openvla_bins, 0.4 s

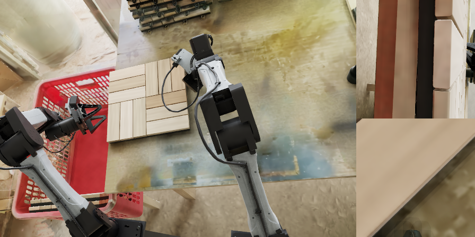R 45 -140 1016, -27 2 96, 61 -77 19, 0. L -286 -20 1061, 89 -40 24, 3 -47 -88, 76. Camera 857, -26 -41 -88

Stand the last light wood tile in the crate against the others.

128 128 128 128 128 128 0 128 128 128 128 128 128 198
